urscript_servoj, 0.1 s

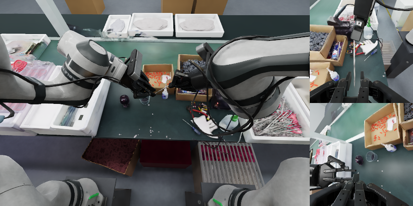R joints 68 -36 -42 -164 45 171 -12, 403 -56 271, 31 67 -67, -1 -71 -71, 2. L joints -37 -9 17 -148 -65 137 120, 405 23 219, 1 -71 -71, -100 -1 -1, 25. Camera 53 -13 702, 52 4 -85, 4 -100 -2
servoj([1.1783, -0.6246, -0.7363, -2.8565, 0.7915, 2.9802, -0.2157]) # right
rq_move(248) # right
servoj([-0.6532, -0.1599, 0.2899, -2.5828, -1.1415, 2.3901, 2.0872]) # left
rq_move(185) # left

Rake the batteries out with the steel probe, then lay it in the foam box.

servoj([1.0167, -0.4742, -0.5775, -2.7815, 0.7449, 2.9455, 0.0251]) # right
rq_move(255) # right
servoj([-0.6003, -0.2390, 0.3031, -2.6023, -1.0345, 2.3356, 2.0238]) # left
rq_move(184) # left
